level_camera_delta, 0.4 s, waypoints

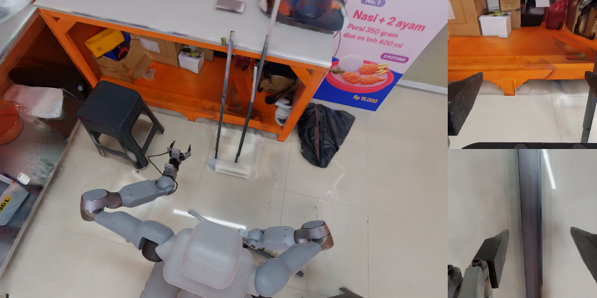R 216 1727 123, -6 100 3, 47 0 88, 61. L -180 1383 645, 22 21 95, 97 0 -22, 94. Camera 1787, 4 91 40, 100 -5 0

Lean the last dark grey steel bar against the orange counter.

R500500500500500500499 L489503495500500500505
